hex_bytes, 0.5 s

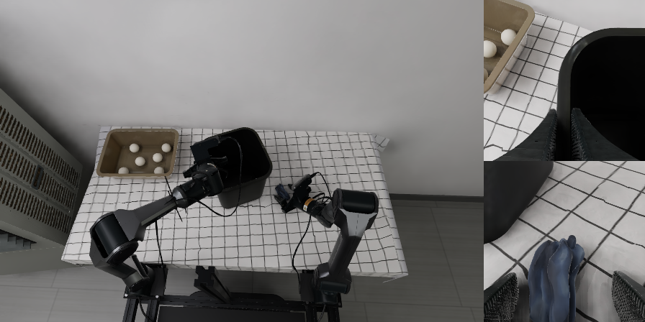R 161 1013 434, -55 56 62, 75 1 66, 71. L -137 802 459, -22 70 68, 93 -5 35, 10. Camera 1026, -1 87 50, 100 1 0

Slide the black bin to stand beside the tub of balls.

8D080B7358027FF7F84738C582281273880E8C7FFF
